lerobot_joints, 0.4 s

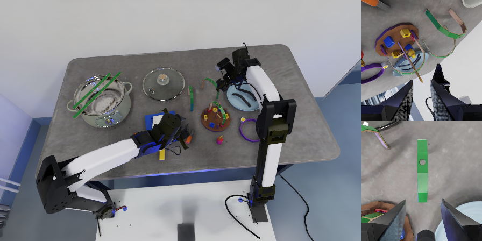R joints 4 118 106 -50 -17 -31, 503 -223 130, 38 31 -87, 63 -78 0, 38. L joints -58 84 60 -12 -17 -153, 275 -33 195, 65 -50 -58, 76 41 50, 20. Camera -118 -3 891, 50 -2 -87, -7 -100 -2
{"right_j1.pos": 3.7, "right_j2.pos": 118.3, "right_j3.pos": 106.4, "right_j4.pos": -50.5, "right_j5.pos": -17.1, "right_j6.pos": -31.2, "right_grip.pos": 43, "left_j1.pos": -58.4, "left_j2.pos": 83.6, "left_j3.pos": 60.3, "left_j4.pos": -12.0, "left_j5.pos": -17.1, "left_j6.pos": -152.7, "left_grip.pos": 23}

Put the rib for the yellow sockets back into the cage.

{"right_j1.pos": 4.8, "right_j2.pos": 121.8, "right_j3.pos": 106.3, "right_j4.pos": -46.8, "right_j5.pos": -17.2, "right_j6.pos": -31.2, "right_grip.pos": 36, "left_j1.pos": -58.4, "left_j2.pos": 83.6, "left_j3.pos": 60.3, "left_j4.pos": -12.0, "left_j5.pos": -17.1, "left_j6.pos": -152.7, "left_grip.pos": 22}
